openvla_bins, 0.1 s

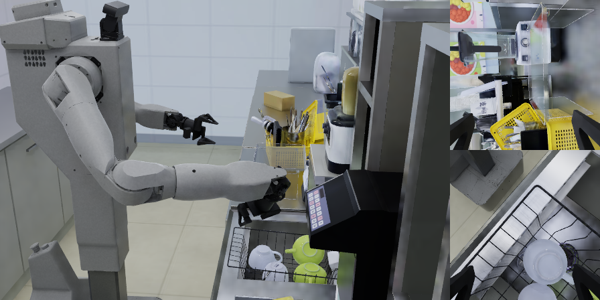R 89 229 1640, -33 65 69, 83 -15 54, 89. L -47 -75 2203, 88 29 -38, -13 91 39, 89. Base. Head 0 20. Camera 915, 0 -94 -34

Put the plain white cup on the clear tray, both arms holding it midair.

128 128 128 128 128 128 253 128 128 128 128 128 128 253 132 128 128 128 128
